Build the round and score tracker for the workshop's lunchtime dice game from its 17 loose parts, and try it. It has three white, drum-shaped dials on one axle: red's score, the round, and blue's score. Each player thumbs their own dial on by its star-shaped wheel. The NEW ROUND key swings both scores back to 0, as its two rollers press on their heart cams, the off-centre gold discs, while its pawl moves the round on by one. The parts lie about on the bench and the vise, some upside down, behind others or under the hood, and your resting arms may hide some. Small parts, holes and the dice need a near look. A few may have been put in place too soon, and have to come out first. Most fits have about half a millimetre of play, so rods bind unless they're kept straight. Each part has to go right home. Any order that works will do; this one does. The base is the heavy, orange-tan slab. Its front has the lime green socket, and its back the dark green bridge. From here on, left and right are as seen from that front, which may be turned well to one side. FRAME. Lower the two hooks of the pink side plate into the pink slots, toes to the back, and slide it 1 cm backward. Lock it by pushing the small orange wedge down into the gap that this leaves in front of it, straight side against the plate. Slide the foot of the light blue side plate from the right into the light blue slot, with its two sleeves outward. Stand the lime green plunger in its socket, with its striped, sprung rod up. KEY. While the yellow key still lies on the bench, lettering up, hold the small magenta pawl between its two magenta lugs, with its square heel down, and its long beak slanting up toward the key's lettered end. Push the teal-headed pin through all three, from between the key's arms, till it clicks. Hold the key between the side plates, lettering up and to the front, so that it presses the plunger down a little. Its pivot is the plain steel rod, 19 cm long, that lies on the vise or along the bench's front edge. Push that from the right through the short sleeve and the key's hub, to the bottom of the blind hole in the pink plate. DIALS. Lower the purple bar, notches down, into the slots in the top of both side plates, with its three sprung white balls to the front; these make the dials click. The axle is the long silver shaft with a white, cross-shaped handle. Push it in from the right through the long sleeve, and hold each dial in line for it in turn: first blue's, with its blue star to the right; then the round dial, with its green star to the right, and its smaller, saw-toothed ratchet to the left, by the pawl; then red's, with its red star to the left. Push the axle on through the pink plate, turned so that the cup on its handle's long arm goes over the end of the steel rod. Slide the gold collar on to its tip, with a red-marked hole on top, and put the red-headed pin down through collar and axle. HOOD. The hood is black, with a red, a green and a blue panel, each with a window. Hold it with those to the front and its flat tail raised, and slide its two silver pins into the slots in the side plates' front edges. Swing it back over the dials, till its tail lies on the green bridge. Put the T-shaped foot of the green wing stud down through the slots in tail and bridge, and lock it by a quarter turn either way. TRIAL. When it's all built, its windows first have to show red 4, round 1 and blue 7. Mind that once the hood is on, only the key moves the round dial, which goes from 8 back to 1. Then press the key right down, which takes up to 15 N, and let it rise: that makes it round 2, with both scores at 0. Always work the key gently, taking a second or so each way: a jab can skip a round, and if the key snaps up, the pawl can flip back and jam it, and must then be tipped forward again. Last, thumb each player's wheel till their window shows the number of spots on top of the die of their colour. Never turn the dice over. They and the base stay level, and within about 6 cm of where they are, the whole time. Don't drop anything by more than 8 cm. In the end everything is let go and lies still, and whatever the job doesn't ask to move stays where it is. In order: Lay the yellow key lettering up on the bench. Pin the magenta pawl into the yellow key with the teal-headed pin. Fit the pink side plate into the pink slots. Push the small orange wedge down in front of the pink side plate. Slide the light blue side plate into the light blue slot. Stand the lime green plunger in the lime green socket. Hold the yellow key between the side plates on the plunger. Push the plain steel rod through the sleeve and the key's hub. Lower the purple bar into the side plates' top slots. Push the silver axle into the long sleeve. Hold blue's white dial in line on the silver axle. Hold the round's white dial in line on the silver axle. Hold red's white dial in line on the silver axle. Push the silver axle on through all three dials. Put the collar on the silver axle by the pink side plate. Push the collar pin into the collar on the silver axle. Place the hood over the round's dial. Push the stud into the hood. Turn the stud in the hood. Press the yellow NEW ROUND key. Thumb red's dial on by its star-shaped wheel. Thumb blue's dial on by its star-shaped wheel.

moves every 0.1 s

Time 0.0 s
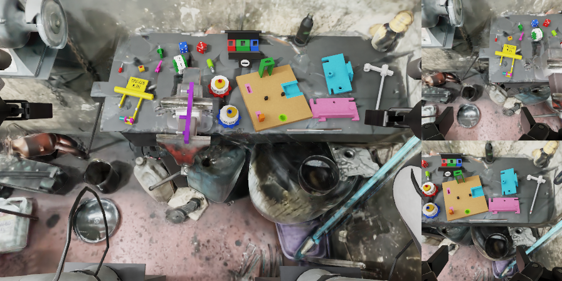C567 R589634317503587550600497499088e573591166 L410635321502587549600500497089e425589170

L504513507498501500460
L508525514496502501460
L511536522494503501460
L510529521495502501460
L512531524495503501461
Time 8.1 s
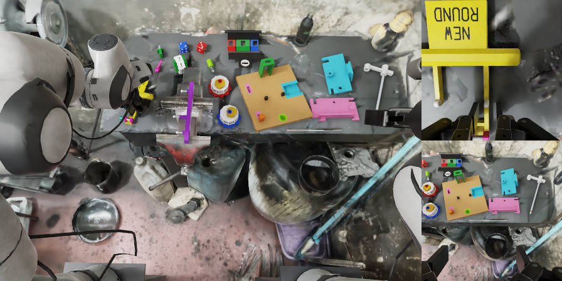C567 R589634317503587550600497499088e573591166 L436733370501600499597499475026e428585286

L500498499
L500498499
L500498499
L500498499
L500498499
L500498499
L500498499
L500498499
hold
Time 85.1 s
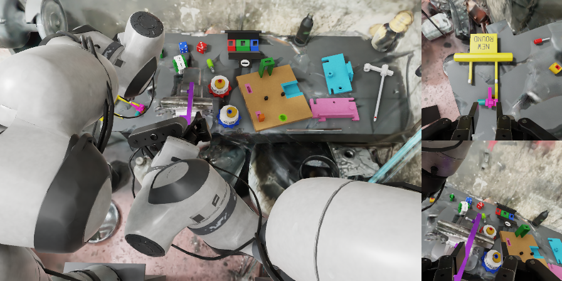C567 R488667333516546587591459505055e564563234 L439704373469594513540500592027e447575267

R533495493495503502537
R527500498496504502528
R523504501496504502518
R518505502497504502509
R514505502497503503500
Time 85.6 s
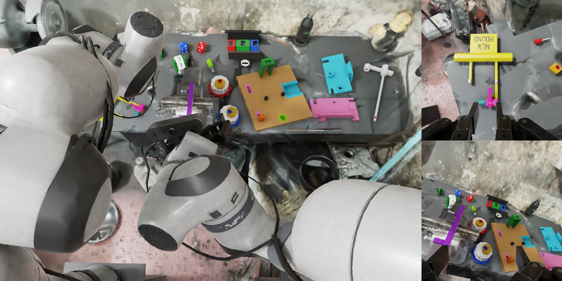C567 R498667333521549585592461499088e569562232 L439704373469594513540500592027e447575267

R511504501498502503500
R509504501498502504500
R509504501498502504500
R509504501498502503500
R507503500498502503500
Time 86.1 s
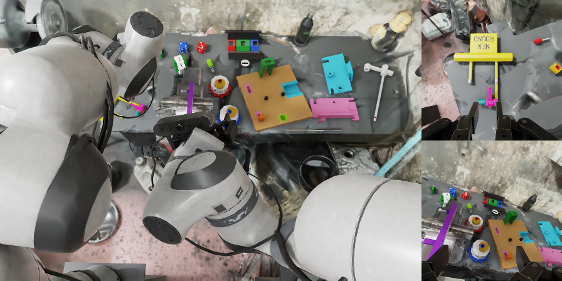C567 R501668334524550583593463496088e569562232 L439704373469594513540500592027e447575267

R504501499
R502501498
R501500498
hold
hold
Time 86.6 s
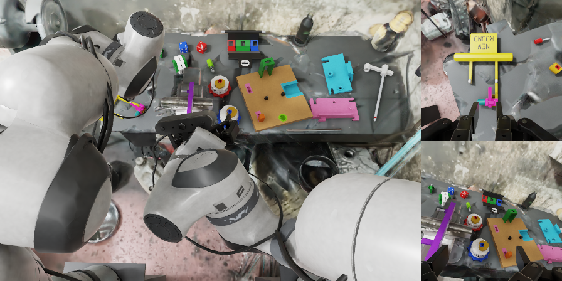C567 R502669334524551582593464495088e570562232 L439704373469594513540500592027e447575267

R501499498
R501498498
R501498498
R500498498
hold
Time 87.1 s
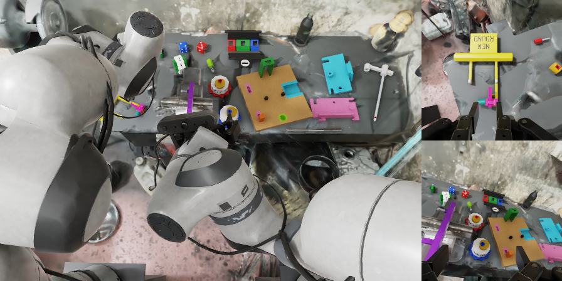C567 R502669334523552582594466496088e571562231 L439704373469594513540500592027e447575267

hold
hold
hold
R513507506499505502500
R525513512498510505500
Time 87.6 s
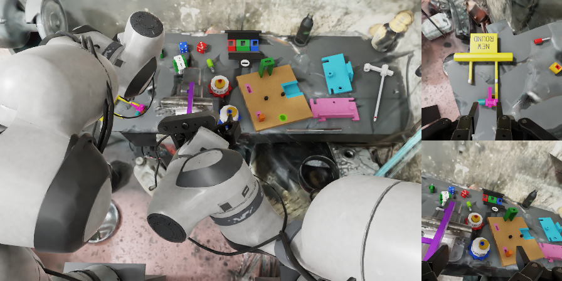C567 R504669334524553582594466494088e571562231 L439704373469594513540500592027e447575267

R531517514498512506500
R535520516497515508500
R536523517497516509500
R532523516497515509500
R533524517497516509500
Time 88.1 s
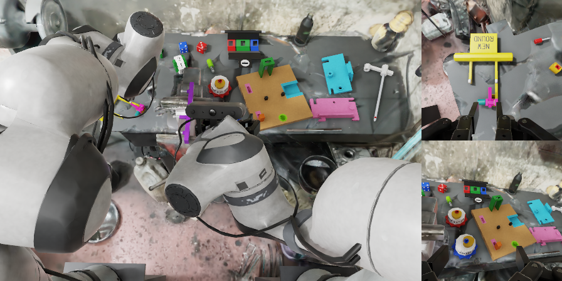C567 R518674339533558575594474478088e571562233 L439704373469594513540500592027e447575267

R535526518497517510500
R531524517497516509500
R533525518497517509500
R534525519498517509500
R530523519498516508500
